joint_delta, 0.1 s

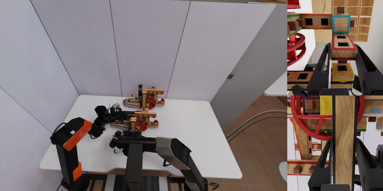R joints 73 122 -95 36 -59 -122, 267 37 127, 87 -2 -50, 2 100 0, 31. L joints -25 107 -39 -71 -51 -91, 331 43 192, 26 -97 1, 1 1 100, 31. Camera -100 -13 808, 70 -1 -72, 3 -100 4

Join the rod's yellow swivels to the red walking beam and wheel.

R491507492476504479469 L500500500500500500469
